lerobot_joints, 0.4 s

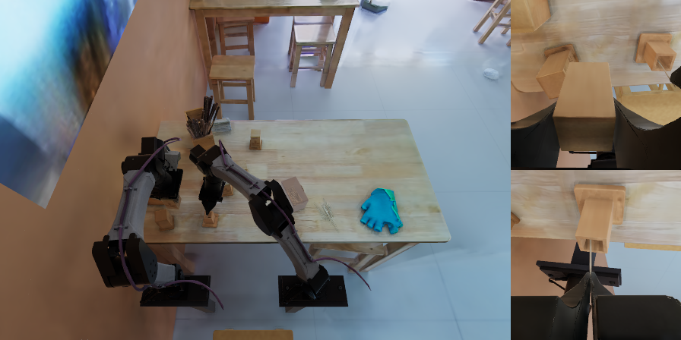R joints 45 133 122 -79 -18 54, 247 134 98, -22 21 -95, -17 -97 -18, 0. L joints 5 83 76 -69 3 10, 263 252 167, 25 -2 -97, -9 -100 0, 42. Camera -126 -45 990, 52 1 -86, 0 -100 -1
{"right_j1.pos": 45.3, "right_j2.pos": 133.4, "right_j3.pos": 122.1, "right_j4.pos": -78.7, "right_j5.pos": -17.8, "right_j6.pos": 53.9, "right_grip.pos": 0, "left_j1.pos": 5.2, "left_j2.pos": 83.2, "left_j3.pos": 75.9, "left_j4.pos": -68.7, "left_j5.pos": 2.5, "left_j6.pos": 9.6, "left_grip.pos": 49}

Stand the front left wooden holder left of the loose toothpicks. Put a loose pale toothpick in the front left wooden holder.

{"right_j1.pos": 45.0, "right_j2.pos": 135.3, "right_j3.pos": 120.7, "right_j4.pos": -75.7, "right_j5.pos": -17.6, "right_j6.pos": 53.6, "right_grip.pos": 0, "left_j1.pos": 5.2, "left_j2.pos": 83.2, "left_j3.pos": 75.9, "left_j4.pos": -68.7, "left_j5.pos": 2.5, "left_j6.pos": 9.6, "left_grip.pos": 30}
